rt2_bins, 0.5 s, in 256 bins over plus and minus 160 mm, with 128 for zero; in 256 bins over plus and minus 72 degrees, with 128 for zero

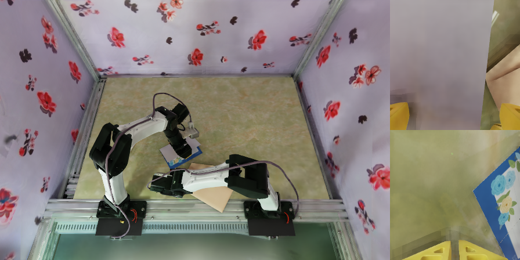R 142 75 20, 56 8 -83, 83 1 56, 3. L 244 53 60, -18 -31 -93, -80 -51 32, 66. Camera -160 -8 937, 50 1 -86, 0 -100 -1

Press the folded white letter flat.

0 112 105 156 172 155 119 247 123 137 95 133 130 128 118
